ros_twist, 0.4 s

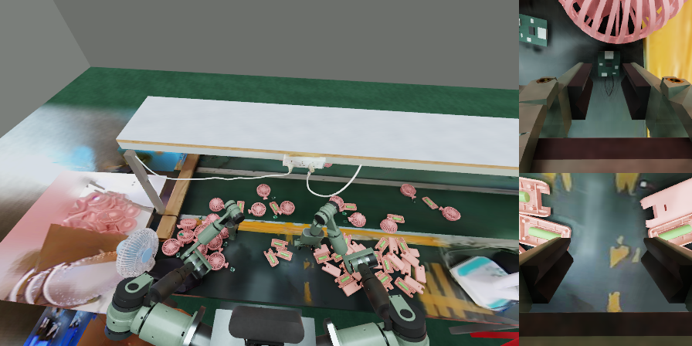R 400 -214 107, 0 1 -100, 0 -100 -1, 60. L 481 186 23, 1 0 -100, 98 -18 1, 27. Camera -57 21 1251, 64 3 -77, 8 -100 2

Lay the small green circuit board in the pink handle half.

right_twist: {linear: {x: 0.000, y: 0.000, z: 0.000}, angular: {x: 0.00, y: 0.00, z: 0.00}}
right_gripper: {position: 0.061}
left_twist: {linear: {x: 0.001, y: 0.001, z: -0.023}, angular: {x: 0.00, y: -0.01, z: -0.01}}
left_gripper: {position: 0.013}
